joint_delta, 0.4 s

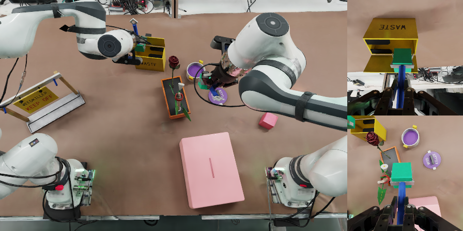R joints 37 -22 15 -135 10 126 50, 286 -123 356, 10 21 -97, -3 -98 -21, 16. L joints 44 46 -87 -124 104 125 90, 598 194 264, 70 -9 -71, 13 99 0, 15. Camera -77 22 1045, 34 0 -94, -1 -100 0

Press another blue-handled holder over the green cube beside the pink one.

R459604559644419378749484 L498505513500504511507485
